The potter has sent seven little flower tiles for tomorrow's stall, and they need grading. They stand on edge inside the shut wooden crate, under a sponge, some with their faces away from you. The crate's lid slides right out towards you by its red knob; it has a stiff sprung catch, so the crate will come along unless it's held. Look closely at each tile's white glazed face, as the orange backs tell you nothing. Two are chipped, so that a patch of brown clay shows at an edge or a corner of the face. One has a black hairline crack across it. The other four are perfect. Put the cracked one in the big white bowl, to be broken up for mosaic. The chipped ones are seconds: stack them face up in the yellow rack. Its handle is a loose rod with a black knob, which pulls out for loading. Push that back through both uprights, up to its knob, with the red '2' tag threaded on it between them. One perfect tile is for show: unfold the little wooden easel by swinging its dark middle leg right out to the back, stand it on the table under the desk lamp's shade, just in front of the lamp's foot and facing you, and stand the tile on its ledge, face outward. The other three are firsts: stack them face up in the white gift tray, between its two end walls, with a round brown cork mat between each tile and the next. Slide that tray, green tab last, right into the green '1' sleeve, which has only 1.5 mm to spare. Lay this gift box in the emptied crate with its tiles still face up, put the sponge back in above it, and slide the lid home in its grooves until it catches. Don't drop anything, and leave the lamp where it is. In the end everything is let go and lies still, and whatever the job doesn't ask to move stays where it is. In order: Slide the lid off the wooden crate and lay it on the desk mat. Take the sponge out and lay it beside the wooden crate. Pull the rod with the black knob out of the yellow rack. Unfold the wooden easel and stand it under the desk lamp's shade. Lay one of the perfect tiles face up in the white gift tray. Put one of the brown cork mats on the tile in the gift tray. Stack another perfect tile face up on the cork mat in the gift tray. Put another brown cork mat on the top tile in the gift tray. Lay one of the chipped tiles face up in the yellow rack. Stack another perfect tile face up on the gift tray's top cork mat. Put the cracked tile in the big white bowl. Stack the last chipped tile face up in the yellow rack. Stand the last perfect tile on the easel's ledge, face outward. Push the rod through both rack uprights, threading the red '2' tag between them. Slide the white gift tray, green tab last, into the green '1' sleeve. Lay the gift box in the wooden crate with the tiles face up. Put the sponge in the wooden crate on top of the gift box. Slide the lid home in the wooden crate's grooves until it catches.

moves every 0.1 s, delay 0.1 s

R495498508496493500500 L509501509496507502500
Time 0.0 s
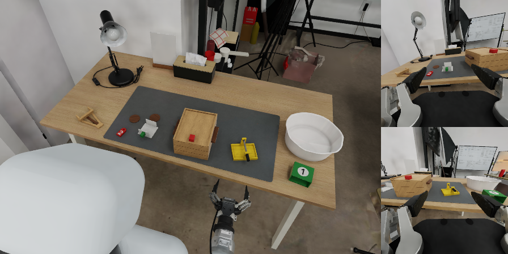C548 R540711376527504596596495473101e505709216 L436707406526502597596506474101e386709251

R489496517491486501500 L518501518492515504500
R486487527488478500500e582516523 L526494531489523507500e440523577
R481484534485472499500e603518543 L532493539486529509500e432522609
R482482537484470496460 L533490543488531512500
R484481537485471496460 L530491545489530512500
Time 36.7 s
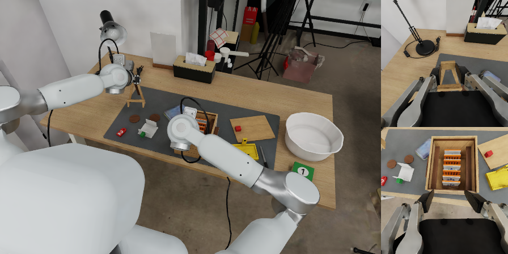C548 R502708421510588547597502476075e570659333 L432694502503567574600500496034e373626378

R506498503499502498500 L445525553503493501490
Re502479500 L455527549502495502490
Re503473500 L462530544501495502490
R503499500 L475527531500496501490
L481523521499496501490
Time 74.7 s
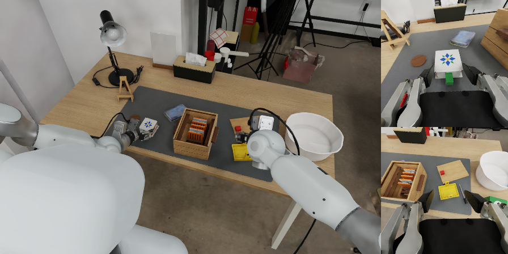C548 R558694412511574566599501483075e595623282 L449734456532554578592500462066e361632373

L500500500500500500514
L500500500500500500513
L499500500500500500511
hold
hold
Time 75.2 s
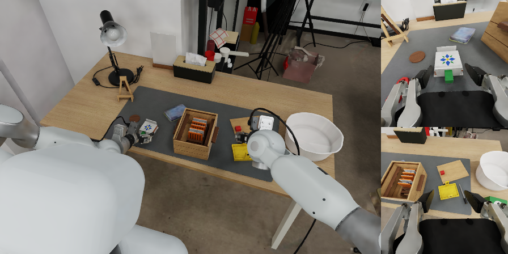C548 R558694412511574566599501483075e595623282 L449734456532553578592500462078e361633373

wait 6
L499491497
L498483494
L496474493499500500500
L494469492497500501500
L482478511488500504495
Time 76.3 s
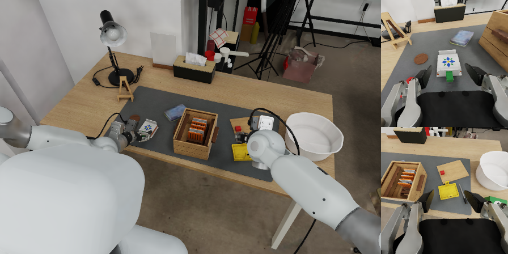C548 R558694412511574566599501483075e595623282 L447726454532556577592501462078e358629370

L472489529480500508495e492485490
L462488548479499510500e506486501
L463489551477499509500
L470490543483498508500
L476490536490498506500
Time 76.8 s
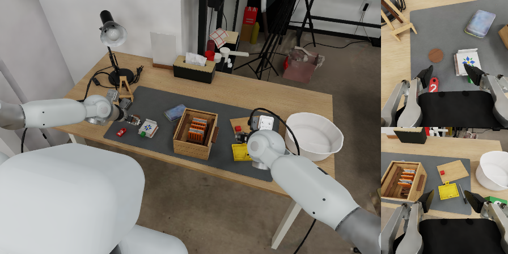C548 R558694412511574566599501483075e595623282 L432724469521585548592500460074e359622369

L488497517495499503500
L494500508e508496504
L499504499e504497502
L501500500
L502499501
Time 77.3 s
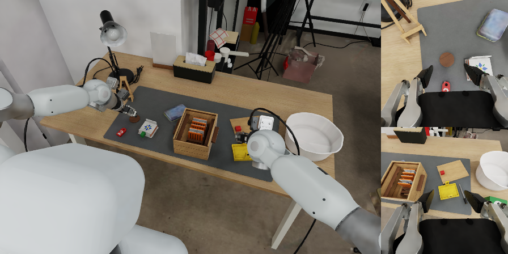C548 R558694412511574566599501483075e595623282 L429724473518588544592500461074e365619373

L502499501
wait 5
L501508502
L502515505
L502526508
L501531511e520509514
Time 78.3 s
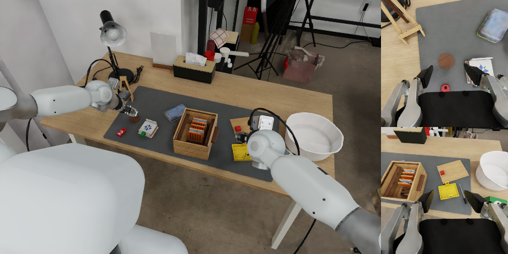C548 R558694412511574566599501483075e595623282 L430728475519588544592500461074e368621375

L501529510e521507513
L499524508
L498516506
L499512504
L499506502499500500460
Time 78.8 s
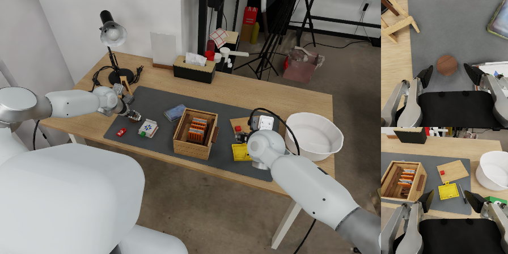C548 R558694412511574566599501483075e595623282 L432738479519588544592500461074e375624379

L499504500499500500460e505498502
L498502500500500500460e504497501
L497502499500500501460
L497502498499500501460
L498502498499500501460
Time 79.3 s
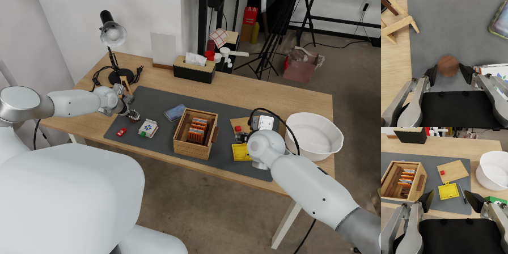C548 R558694412511574566599501483075e595623282 L432738479519588544592499461053e376624380

L499502499
L499502499
L499502499
L499502499
L499502499
L499502499
L499502499
L499502499
L499493499
L499483499
L511466492
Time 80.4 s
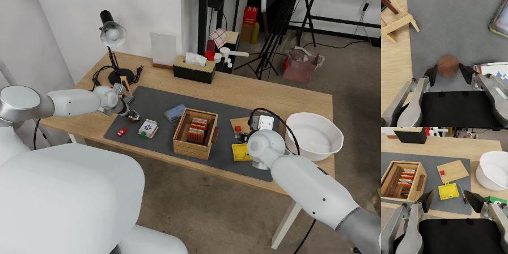C548 R558694412511574566599501483075e595623282 L431736478518589542592500461053e376622379

L521453486
L540462471
L550476461
L546492462
L537495472
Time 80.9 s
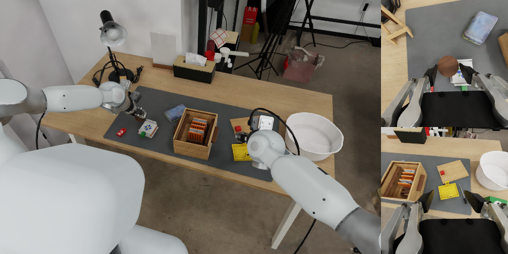C548 R558694412511574566599501483075e595623282 L447723464518589543592500462053e375614376

L518497487
L508496496e504494499
L502496502e503495499
L501496502
L501497502
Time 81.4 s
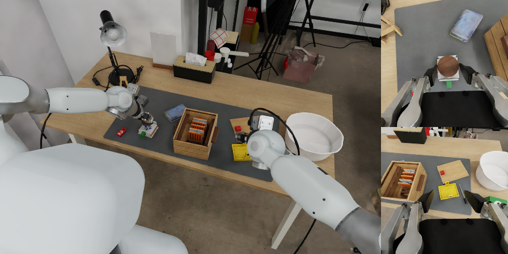C548 R558694412511574566599501483075e595623282 L451723461518589543592500461053e377612376

L502497502
L501497502
L501498502
hold
hold
hold
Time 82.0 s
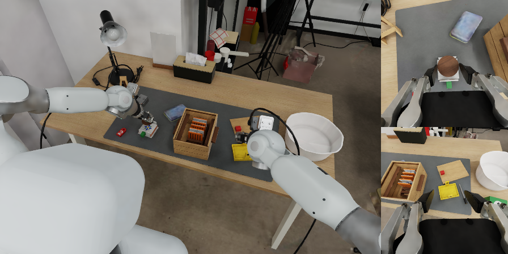C548 R558694412511574566599501483075e595623282 L451723461518588543592500461053e377612376

hold
L499507498
L498514495
L497522493
L497526494
L497521496
L498515498
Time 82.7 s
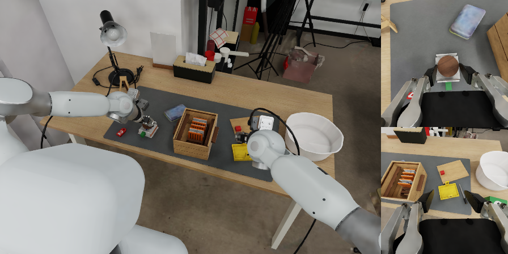C548 R558694412511574566599501483075e595623282 L451730460519588543592499461053e377614377

L498507500
L498504499
L498503499500499501514
L498503499500499501514
L500503498500500500513
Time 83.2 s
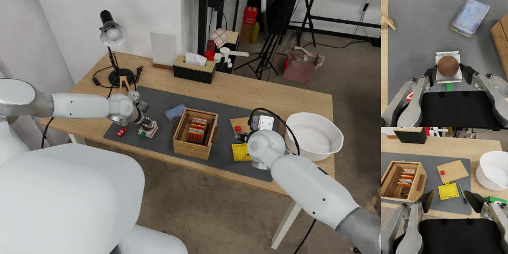C548 R558694412511574566599501483075e595623282 L451731460518588544592500462062e378615378

L500503498500500500505
L499502498
L498501499
hold
hold
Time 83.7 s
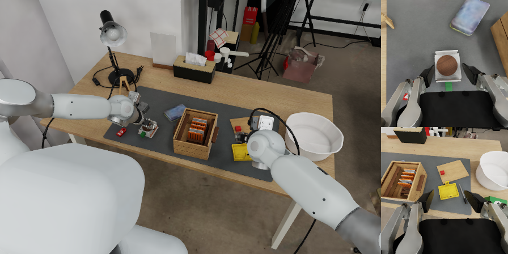C548 R558694412511574566599501483075e595623282 L451732460518588544592500462066e377614377

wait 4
L500490499
L499479498
L508464497
L517455494
L537454489502499499500
L550458486503498499500
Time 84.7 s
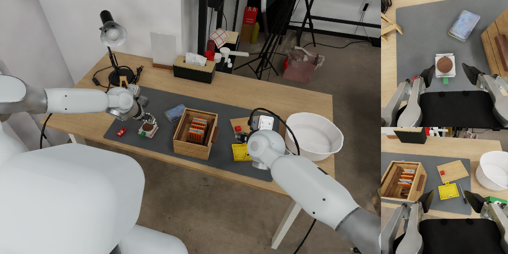C548 R558694412511574566599501483075e595623282 L455717457516588544594500465066e379610376

L561469481503499499509e525496508
L562477482503498499509e526507512
L567491478501498498507
L569497477501498498500
L567499479502498499500e542525518
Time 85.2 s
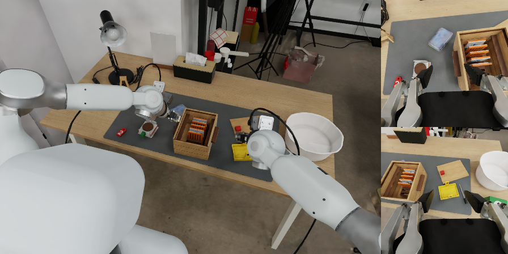C548 R558694412511574566599501483075e595623282 L485708447515586549595500470075e394609380

L566499480502498499500e541536519
L555502482501498498500
L541500487
L519499495e511518505
L507499499e500516505
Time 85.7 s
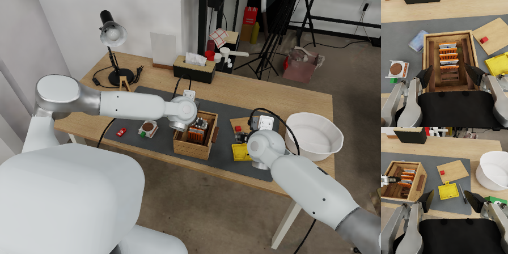C548 R558694412511574566599501483075e595623282 L507707441514584552596501473075e409618385

L502501499
hold
L501498501
L501499501
hold
hold
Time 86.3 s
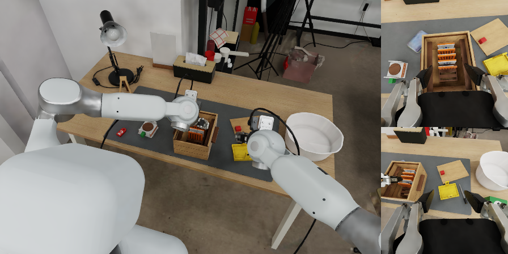C548 R558694412511574566599501483075e595623282 L507708441514585551596500473075e409623386

hold
L501508501
L501517502
L501529503500499500500e499534507
L501535503e499542507
L501535498
L500527499
